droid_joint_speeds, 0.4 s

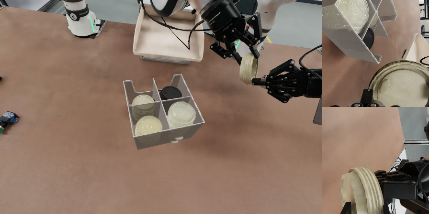R joints 40 46 18 -73 -14 174 -91, 545 240 320, 41 73 -55, 27 48 84, 41. L joints 30 39 -44 -89 -29 96 27, 571 291 261, -42 -76 -50, -24 -44 86, 3. Camera 932 5 567, -59 2 -81, -9 99 9

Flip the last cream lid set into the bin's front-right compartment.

[0.00, 0.00, 0.00, 0.00, 0.00, 0.00, 0.00, 1.00, 0.00, 0.00, 0.00, 0.00, 0.00, 0.00, 0.00, 0.73]
